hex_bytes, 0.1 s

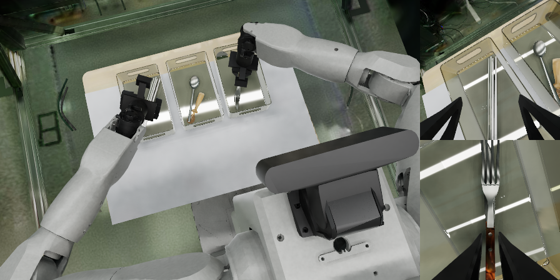R 111 1089 462, -4 98 -20, -99 -1 15, 23. L -223 978 336, 2 76 65, 96 17 -23, 79. Camera 1124, 0 98 19, 100 0 0

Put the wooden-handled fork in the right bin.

7FD7FF7CD800800800B9B8008008008008008001D6
